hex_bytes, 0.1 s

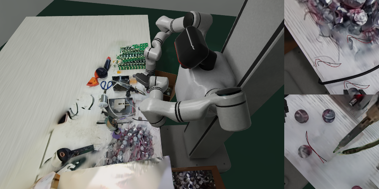R 49 910 732, 0 100 0, -75 0 66, 23. L 68 910 522, -1 100 0, -85 -1 52, 23. Camera 924, 0 79 61, 100 0 0

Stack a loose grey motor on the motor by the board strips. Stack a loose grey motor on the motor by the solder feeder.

7F581079A800800800FFF7F47FC7D0800800800FFF
